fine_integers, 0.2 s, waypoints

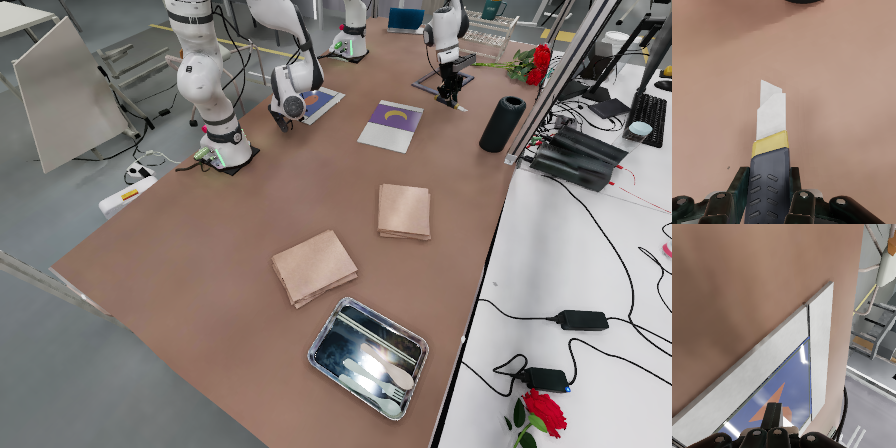R 58 -173 54, -54 66 -52, -64 8 77, 0. L 667 195 62, 42 -15 -89, -41 -91 -5, 33. Camera 819 -1102 767, -30 51 -80, 87 50 -1
5759,-17341,5357,14341,-22214,-14857,0,66718,19539,6156,29356,-6540,7042,3259

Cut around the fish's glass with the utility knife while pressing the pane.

5782,-17358,5342,14382,-22217,-14909,0,58046,14559,7156,27975,-10815,7599,0
